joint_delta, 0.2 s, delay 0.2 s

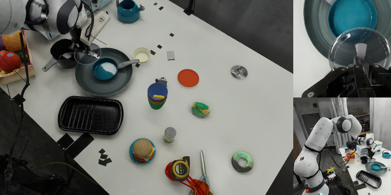R joints -5 41 9 -95 -12 139 -73, 687 33 132, 3 -4 -100, -99 10 -4, 12. Camera 192 -431 929, 43 17 -88, 39 -92 1

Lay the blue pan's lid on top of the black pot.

R553514507541517458582489
